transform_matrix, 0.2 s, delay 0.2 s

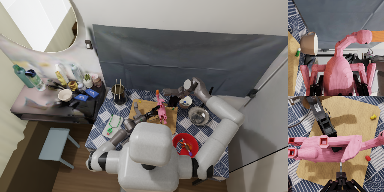R 477 -129 158, -10 46 -88, 98 18 -2, 2. L 454 -71 151, 58 -82 6, 1 8 100, 62. Camera -181 10 1243, 56 4 -83, 7 -100 0
right matrix: -0.146 0.984 -0.100 0.477 0.872 0.176 0.458 -0.129 0.468 -0.021 -0.883 0.158; gripper: 0.002
left matrix: 0.818 0.005 0.575 0.454 0.573 0.083 -0.815 -0.071 -0.052 0.997 0.065 0.151; gripper: 0.062

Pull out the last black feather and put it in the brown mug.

right matrix: -0.150 0.983 -0.104 0.479 0.869 0.182 0.460 -0.147 0.471 -0.021 -0.882 0.161; gripper: 0.000
left matrix: 0.818 0.004 0.575 0.454 0.573 0.083 -0.815 -0.071 -0.051 0.997 0.066 0.152; gripper: 0.021
